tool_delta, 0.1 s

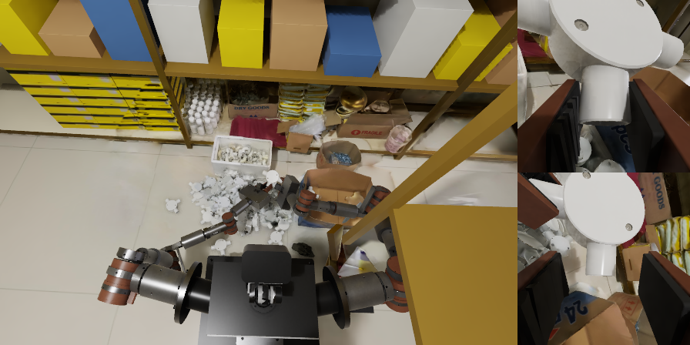R 137 1221 590, -19 63 76, 30 -70 65, 41. L 72 1278 602, 69 24 69, 72 -38 -58, 23. Camera 1607, 2 88 47, 100 -2 0

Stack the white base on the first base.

R504500493500501501501 L500500500500500500477
